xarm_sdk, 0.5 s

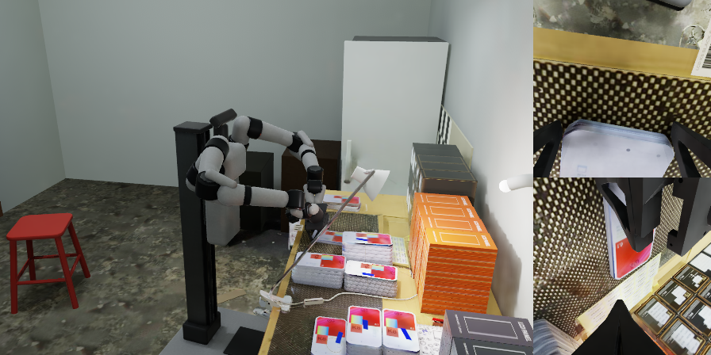R 504 -122 102, 29 62 -73, -3 76 65, 0. L 431 -27 16, 0 0 -100, -26 97 0, 89. Base. Camera 835 -1657 863, -32 88 -34, 94 35 0
right.set_servo_cartesian([503.9, -122.4, 101.5, 138.3, 13.8, 170.3])
right.set_gripper_position(0)
left.set_servo_cartesian([431.5, -26.8, 15.8, -179.9, -0.1, -164.9])
left.set_gripper_position(844)
base.move(0.0, 0.0, 0.0)

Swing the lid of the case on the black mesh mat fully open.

right.set_servo_cartesian([504.0, -122.5, 101.5, 138.3, 13.8, 170.2])
left.set_servo_cartesian([437.4, -24.9, 18.9, -179.5, 0.2, -164.5])
left.set_gripper_position(753)
